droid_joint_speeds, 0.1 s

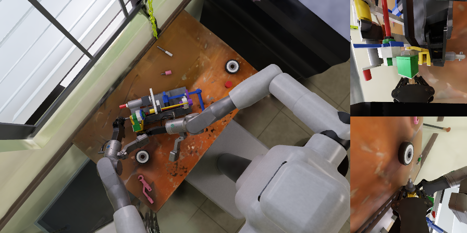R joints 49 14 -93 -76 -42 19 12, 476 151 50, 58 64 -50, 17 51 85, 34. L joints -75 41 111 -63 0 -25 -14, 576 162 64, 41 -59 -69, -58 42 -70, 16. Camera 368 78 1330, 3 -6 -100, -78 -62 1

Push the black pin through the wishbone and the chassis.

[0.00, 0.00, 0.00, 0.00, 0.00, 0.00, 0.00, 1.00, 0.00, 0.01, 0.00, 0.00, 0.00, -0.01, 0.00, 1.00]
